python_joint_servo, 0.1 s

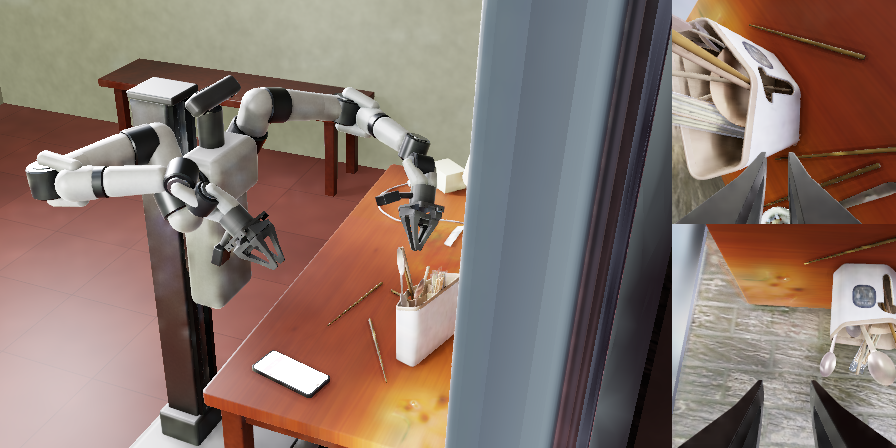R joints -132 111 -109 -138 -73 -43 -27, 333 -259 253, 78 -2 -63, -3 100 -7, 29. L joints -62 52 -50 -104 7 -10 -61, 532 32 182, 13 -62 -77, -70 49 -52, 14. Torso joints 480. Base. Camera 1040 -1511 1133, -36 79 -49, 91 42 0
right.servo_j([-2.306, 1.943, -1.907, -2.410, -1.275, -0.746, -0.467])
right.gripper.move(0.029)
left.servo_j([-1.075, 0.903, -0.874, -1.818, 0.129, -0.167, -1.059])
left.gripper.move(0.014)
torso.move(0.480)
base.move(0.000, 0.000, 0.000)

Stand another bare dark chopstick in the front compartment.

left.servo_j([-1.090, 0.887, -0.896, -1.801, -0.044, -0.279, -1.096])
left.gripper.move(0.015)
